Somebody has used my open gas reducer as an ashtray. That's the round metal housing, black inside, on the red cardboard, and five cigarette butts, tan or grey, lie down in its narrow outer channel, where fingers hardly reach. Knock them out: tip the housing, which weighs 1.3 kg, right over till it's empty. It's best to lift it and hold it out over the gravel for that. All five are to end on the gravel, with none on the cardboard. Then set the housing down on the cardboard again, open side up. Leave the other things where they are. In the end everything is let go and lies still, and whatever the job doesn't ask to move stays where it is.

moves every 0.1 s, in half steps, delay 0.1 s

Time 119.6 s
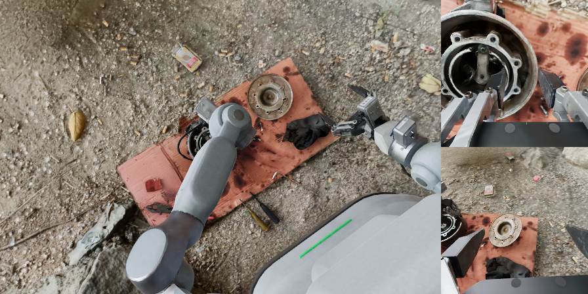C584 R564761311443556560572499570102e669686208 L497811297492599510562497579040e471697213

L493508487495502505490
L491506488497502505490
L491506488497502505490
L493506487497502505490
L491506490
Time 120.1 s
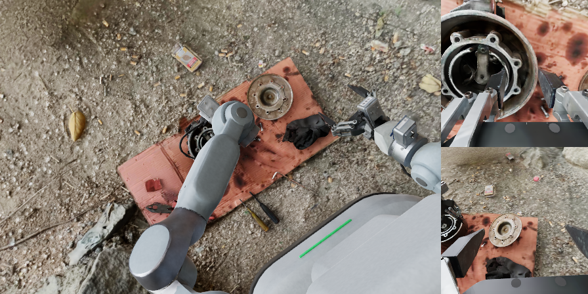C584 R564761311443556560572499570102e669686208 L497811297492599510562498578040e472697215

L491506490
L492504492
L492504492
L492504492
L494504493
L494504493
L494504493
L494504493
L494504493
L494504493
L494504493
L494504493
L494504493
L494504493
L494502493498500500514
L494502493498500500514
L494496493498498500513
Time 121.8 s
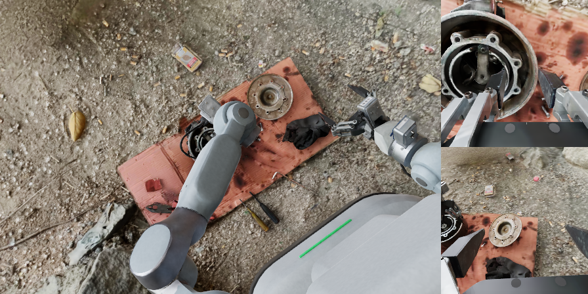C584 R564761311443556560572499570102e669686208 L496811296490599509563499578049e472697215

L500490500
L507472502
L507456504
L511434510
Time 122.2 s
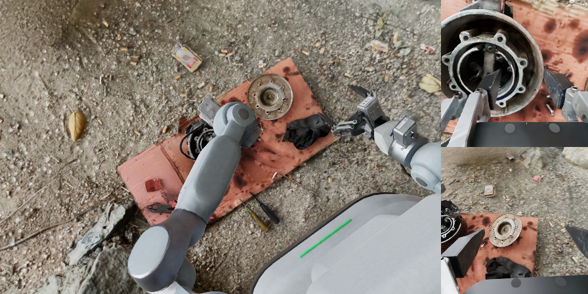C584 R564761311443556560572499570102e669686208 L496806294489599507562501579054e469696213

L513420511
L520426516
L525436517505502497500
L520462514
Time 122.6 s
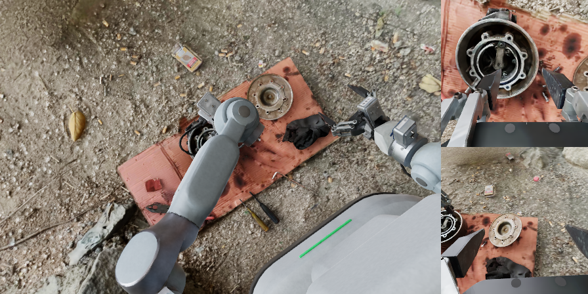C584 R564761311443556560572499570102e669686208 L496795294488599507562502579054e466694212

L516480513
L513492511
L513492511
L513492511
L513492511
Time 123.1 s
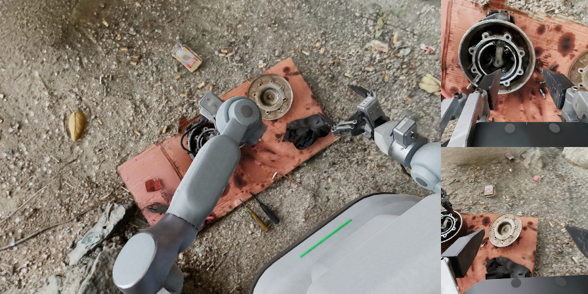C584 R564761311443556560572499570102e669686208 L497794294489599508562501579054e466693212

L511494510
L506496507
L503498503
hold
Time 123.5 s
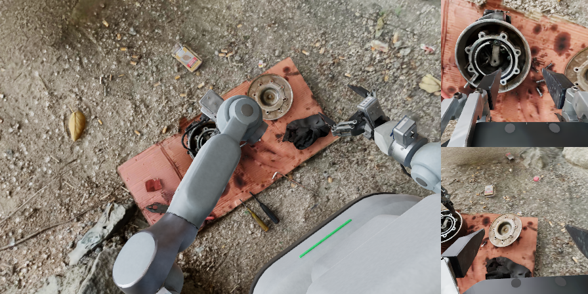C584 R564761311443556560572499570102e669686208 L498793295490599508562500578054e466693212

hold
hold
hold
hold
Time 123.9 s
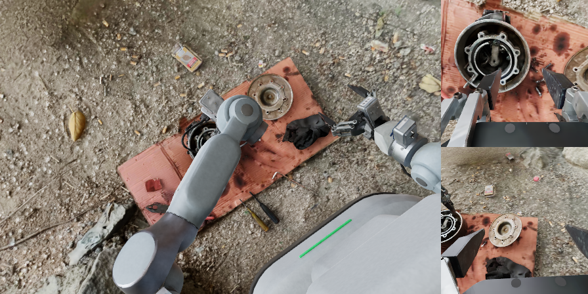C584 R564761311443556560572499570102e669686208 L498793296490599508562500578054e466693212

hold
hold
hold
hold
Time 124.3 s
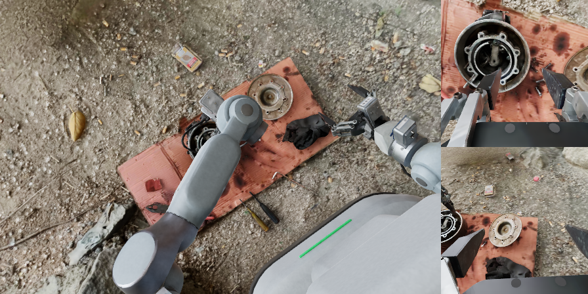C584 R564761311443556560572499570102e669686208 L498793296490599508562500578054e466693212

hold
hold
hold
hold
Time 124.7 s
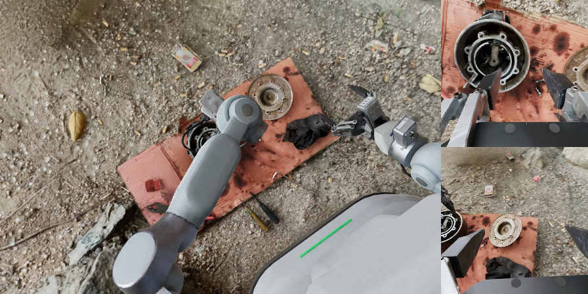C584 R564761311443556560572499570102e669686208 L498793296490599508562500578054e466693212

done
